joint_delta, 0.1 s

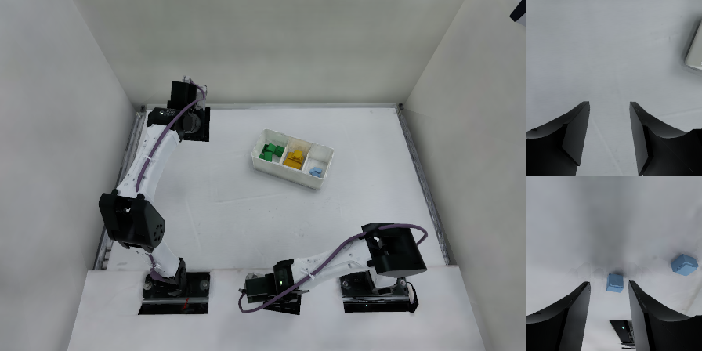R joints 97 100 59 -48 -2 16, -47 -51 24, -3 0 -100, 99 -16 -3, 39. L joints -11 95 96 -51 -7 -3, 412 243 238, 64 -1 -77, -8 -100 -5, 44. Camera -179 38 963, 52 0 -86, -1 -100 0

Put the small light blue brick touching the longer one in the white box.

R498495482511519498501 L500500500500500500501
